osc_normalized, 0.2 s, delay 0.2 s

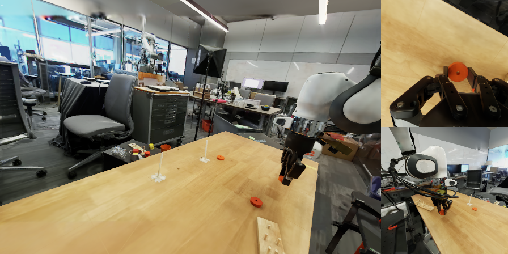R 415 29 76, 2 1 -100, -43 90 0, 36. Camera 363 607 359, 63 -71 -30, -71 -69 13

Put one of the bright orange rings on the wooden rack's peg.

[-0.030, 0.180, -0.001, 0.006, 0.002, -0.002, 0.99]
